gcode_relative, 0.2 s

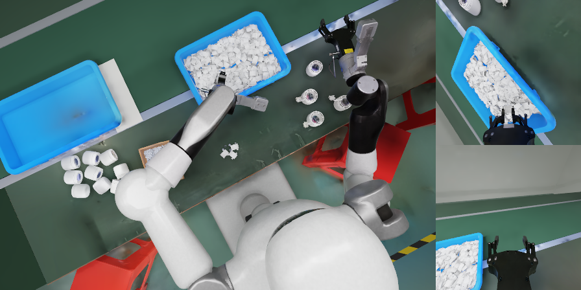R 512 -461 253, 93 -27 -26, -28 -96 0, 69. L 534 -63 106, 40 -21 -89, -67 60 -44, 19. Camera 288 68 1132, 4 -2 -100, -45 -90 0

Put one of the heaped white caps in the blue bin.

T2 G91 G1 X5.0 Y-0.4 Z-18.7 A-1.8 B-0.7 C2.6 S7.8
